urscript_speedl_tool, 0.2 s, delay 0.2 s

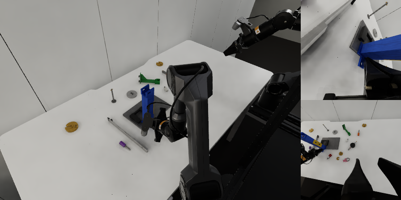R 349 406 738, -56 76 33, 60 10 79, 48. L 14 656 530, -36 65 67, 18 -66 73, 0. Camera 686, 0 69 72, 100 0 0

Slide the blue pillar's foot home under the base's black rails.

speedl(in_tool([0.000, 0.000, 0.000, 0.00, 0.00, 0.00]), a=5) # right
rq_move(132) # right
speedl(in_tool([0.019, 0.009, 0.021, 0.00, 0.00, 0.00]), a=5) # left
rq_move(255) # left
